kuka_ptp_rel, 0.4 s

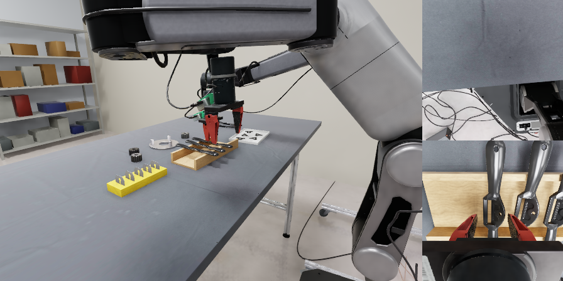R joints 25 164 -74 -18 -91 95, 388 -53 75, 0 0 -100, 8 100 0, 48. L joints -35 128 -18 5 88 -101, 179 223 184, -8 -5 -100, -16 -98 7, 98. Camera -85 760 353, 48 -82 -30, -86 -51 0

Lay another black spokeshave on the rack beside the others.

R: PTP_REL {A1 2.40, A2 -12.71, A3 1.61, A4 0.72, A5 3.11, A6 -11.68}
R: GRIP(54.3)
